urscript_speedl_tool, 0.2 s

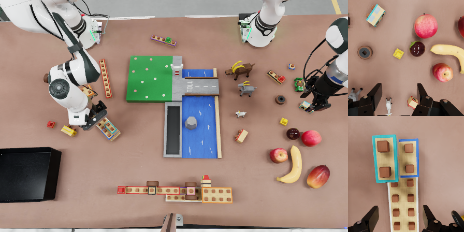R -396 976 333, 1 100 2, -72 2 -70, 73. L 534 803 336, -5 99 -13, 3 -13 -99, 60. Camera 1047, -2 94 33, 100 2 0

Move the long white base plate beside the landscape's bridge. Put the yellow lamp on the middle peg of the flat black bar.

speedl(in_tool([-0.001, 0.002, -0.003, -0.01, -0.02, -0.01]), a=5) # right
rq_move(48) # right
speedl(in_tool([0.035, -0.021, 0.090, -0.07, -0.06, -0.67]), a=5) # left
rq_move(84) # left
